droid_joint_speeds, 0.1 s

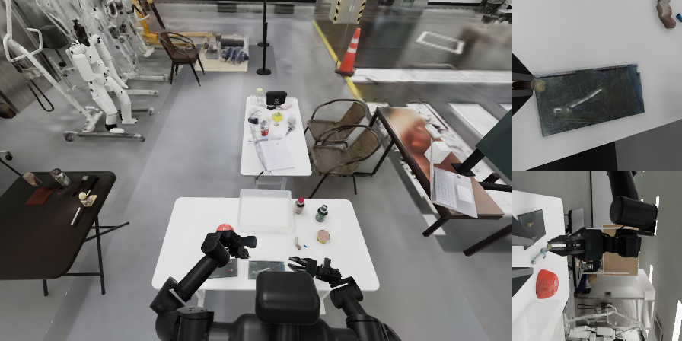R joints 1 -34 30 -81 -34 -28 55, 366 -101 148, 27 96 3, 96 -27 1, 23. L joints -20 35 -36 -105 -25 31 -83, 404 128 104, -5 -44 -90, -99 13 -1, 8. Camera -51 77 1263, 68 1 -74, 4 -100 2

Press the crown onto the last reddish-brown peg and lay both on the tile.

[0.00, 0.01, 0.00, 0.00, 0.01, 0.00, -0.01, 0.78, 0.63, 0.44, 0.49, -0.17, 0.20, 0.01, 0.36, 1.00]
